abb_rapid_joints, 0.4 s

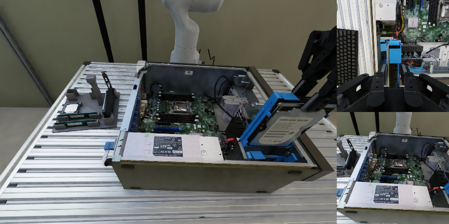R joints 25 8 20 -108 -3 114 61, 424 408 307, -2 -1 -100, -87 -49 2, 24. Camera 709 295 453, -62 -32 -72, -50 86 5
MoveAbsJ [25.1,7.9,19.7,-108.0,-2.8,114.4,61.2], vmax, fine, tool0;
g_MoveTo 24.2;

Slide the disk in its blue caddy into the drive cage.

MoveAbsJ [25.1,8.7,19.6,-108.9,-3.0,117.0,61.2], vmax, fine, tool0;
g_MoveTo 0.0;
